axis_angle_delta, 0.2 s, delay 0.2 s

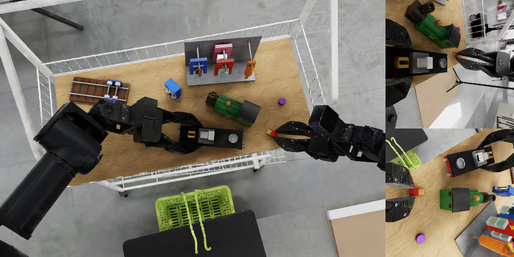R 347 -287 70, 39 51 -77, 79 -62 -1, 15. L 389 -89 80, -28 -82 -50, -95 32 1, 48. Camera 205 -27 979, 23 -6 -97, -24 -97 0

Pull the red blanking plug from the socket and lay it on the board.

right position: -0.1 0.1 -0.2; rotation: 0.50 0.29 0.82 0.2; gripper: 2.8
left position: 0.0 0.0 0.0; rotation: 0.53 0.65 0.55 0.1; gripper: 0.5
